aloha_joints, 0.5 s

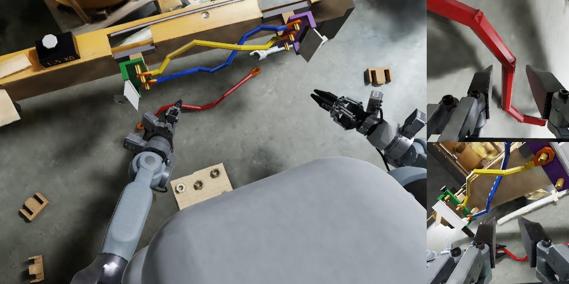R joints -112 40 30 87 80 23 -57, 275 -318 284, 81 59 -6, 45 -67 -59, 25. L joints 64 -72 8 -71 -94 4 -7, 441 12 36, 63 -46 -62, 40 -49 78, 33. Camera 101 23 1206, 16 -6 -98, -35 -94 0
[1.109, -1.252, 0.138, -1.244, -1.648, 0.066, -0.123, 0.33, -1.957, 0.701, 0.524, 1.514, 1.390, 0.408, -0.995, 0.25]

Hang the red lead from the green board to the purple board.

[1.096, -1.263, 0.141, -1.218, -1.646, 0.067, -0.115, 0.34, -1.957, 0.701, 0.524, 1.514, 1.390, 0.408, -0.995, 0.25]
